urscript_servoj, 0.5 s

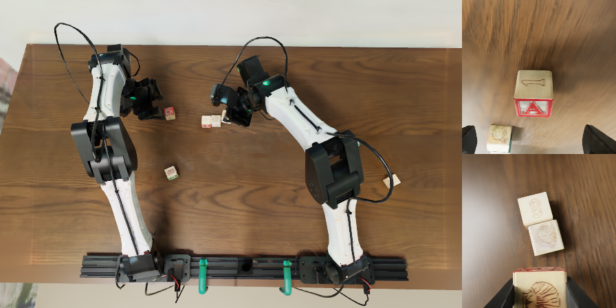R joints 27 130 108 -45 -26 -45, 439 52 87, 11 54 -84, 97 -23 -2, 30. L joints 10 140 123 -76 25 -89, 475 266 67, 5 -42 -91, 98 17 -3, 69. Camera 27 37 896, 33 1 -94, 1 -100 0
servoj([0.4705, 2.2759, 1.8870, -0.7842, -0.4515, -0.7788]) # right
rq_move(172) # right
servoj([0.1671, 2.4450, 2.1526, -1.3186, 0.4436, -1.5588]) # left
rq_move(63) # left

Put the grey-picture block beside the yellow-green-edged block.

servoj([0.3819, 2.4157, 2.0875, -0.9631, -0.5649, -1.0654]) # right
rq_move(255) # right
rq_move(60) # left
